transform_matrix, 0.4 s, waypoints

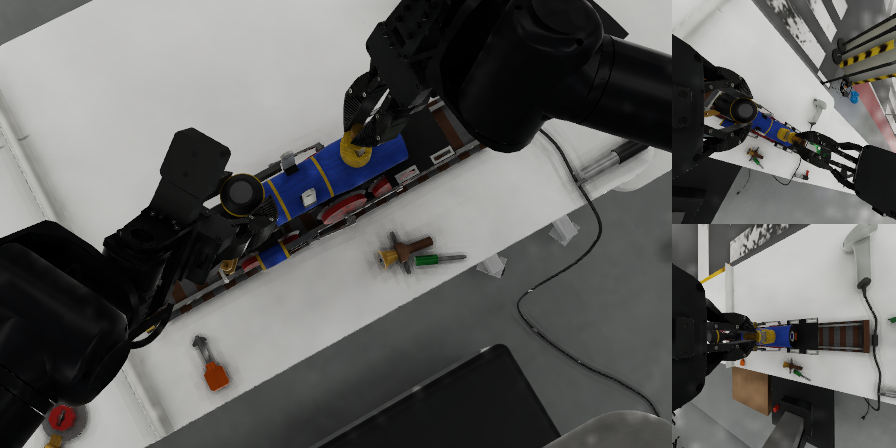R 456 -142 222, 1 38 -92, -100 3 0, 13. L 462 5 203, 28 -51 -81, -88 -48 0, 49. Camera 216 34 1101, 18 -11 -98, -52 -86 0
right matrix: -0.033 -0.999 0.011 0.456 -0.924 0.034 0.381 -0.142 -0.381 0.002 -0.925 0.222; gripper: 0.013
left matrix: 0.390 -0.879 0.276 0.462 -0.714 -0.478 -0.512 0.005 0.582 0.002 -0.813 0.203; gripper: 0.049

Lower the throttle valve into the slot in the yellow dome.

right matrix: -0.033 -0.999 0.009 0.455 -0.924 0.034 0.382 -0.142 -0.382 0.005 -0.924 0.209; gripper: 0.000
left gripper: 0.006
